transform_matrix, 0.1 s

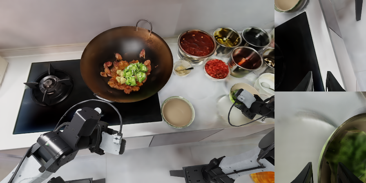R 293 -541 50, 55 12 -83, 64 -70 32, 30. L 177 75 183, 21 -57 -80, -88 25 -40, 18. Camera 45 3 783, 45 -5 -89, -11 -99 0
right matrix: 0.538 0.639 0.550 0.293 0.703 -0.700 0.125 -0.541 0.465 0.320 -0.826 0.050; gripper: 0.030
left matrix: -0.424 -0.882 0.205 0.177 -0.786 0.245 -0.568 0.075 0.451 -0.402 -0.797 0.183; gripper: 0.018

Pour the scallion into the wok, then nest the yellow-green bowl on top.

right matrix: 0.538 0.639 0.551 0.293 0.704 -0.700 0.124 -0.541 0.465 0.321 -0.825 0.050
left matrix: -0.417 -0.888 0.193 0.172 -0.780 0.242 -0.577 0.079 0.466 -0.391 -0.794 0.183; gripper: 0.019
